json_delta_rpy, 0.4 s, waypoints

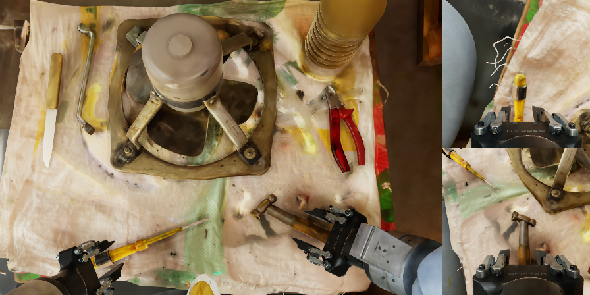R 301 -142 29, 22 45 -87, 90 -44 0, 43. L 260 152 30, 28 -26 -93, 92 36 18, 36. Camera 304 -22 843, 15 1 -99, -1 -100 -1

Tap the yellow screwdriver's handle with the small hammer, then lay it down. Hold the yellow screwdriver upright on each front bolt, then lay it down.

{"right": {"position": {"x": 0.7, "y": 2.2, "z": -14.8}, "rotation": {"roll": -0.1, "pitch": 0.3, "yaw": -0.3}, "grip": 0.00}, "left": {"position": {"x": -0.4, "y": -2.4, "z": -15.6}, "rotation": {"roll": 0.2, "pitch": 0.4, "yaw": -0.3}, "grip": 0.00}}
